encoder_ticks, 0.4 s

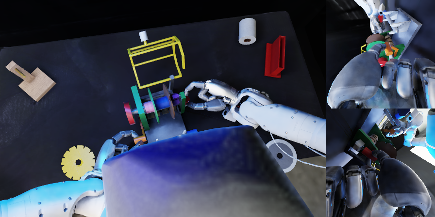R joints 50 -51 1 83 -64 -18 34, 386 -74 77, -12 92 -37, -99 -13 0, 16, tips -44 -82 199, -43 -108 199, -26 -75 100, -5 -78 94, 13 -85 83. L joints 70 -67 -41 127 -15 -56 27, 272 102 93, 31 -90 -31, 66 44 -61, 20, tips -41 82 194, -42 111 196, -25 76 99, -4 79 94, 15 84 84. Camera 175 37 814, 25 -3 -97, -13 -99 0
2622,1470,2058,2988,1315,1839,2438,16,-44,-82,199,-43,-108,199,-26,-75,100,-5,-78,94,13,-85,83,2841,1287,1584,3489,1876,1415,2350,20,-41,82,194,-42,111,196,-25,76,99,-4,79,94,15,84,84

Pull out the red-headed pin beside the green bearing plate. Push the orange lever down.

2717,1357,2055,3093,1224,1909,2335,0,-44,-82,199,-43,-108,199,-26,-75,100,-5,-78,94,13,-85,83,2718,1295,1707,3476,1725,1370,2180,1,-41,81,194,-42,111,196,-25,76,99,-4,79,94,15,84,84
